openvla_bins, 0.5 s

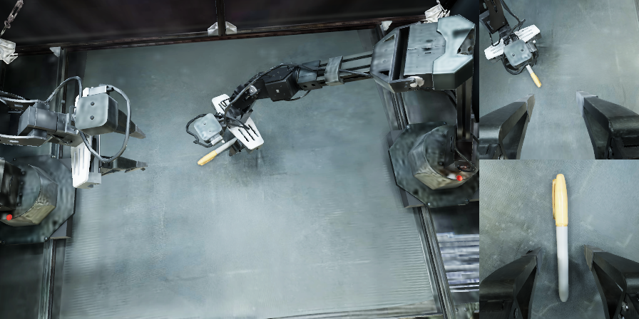R -35 -36 914, -34 53 78, -57 -77 27, 46. L -172 -17 635, 71 16 68, 10 94 -33, 47. Camera 863, -1 -33 -94

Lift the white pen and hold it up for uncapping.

128 128 126 127 127 128 2 128 128 128 128 128 128 187
